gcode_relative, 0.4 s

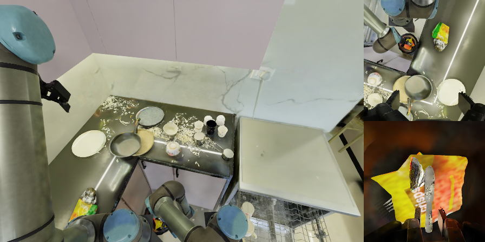R 205 138 -691, 16 10 -98, 95 -30 12, 28. L 250 367 599, 12 4 -99, -7 100 3, 88. Camera -126 -28 935, 68 -1 -74, -3 -100 -2

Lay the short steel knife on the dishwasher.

T1 G91 G1 X4.2 Y0.7 Z-26.9 A-1.0 B0.5 C-0.1 S27.7
